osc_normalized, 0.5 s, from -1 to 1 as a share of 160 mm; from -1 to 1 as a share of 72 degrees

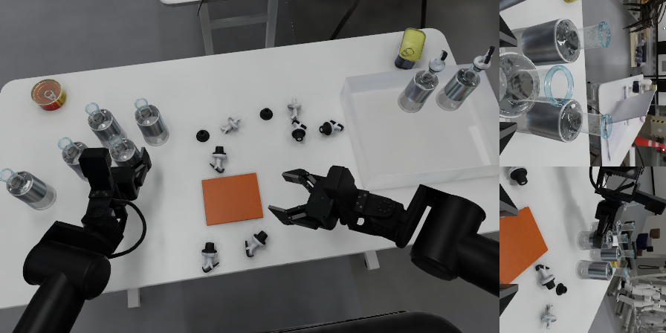R 390 -57 128, 48 77 -42, 85 -53 0, 68. L 550 258 77, 90 -10 -43, -11 -99 0, 74. Camera 161 39 879, 37 -6 -93, -15 -99 0

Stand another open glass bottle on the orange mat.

[0.019, 0.131, -0.043, 0.000, -0.004, 0.003, -0.28, 0.000, 0.000, 0.000, 0.000, 0.000, 0.000, -0.42]
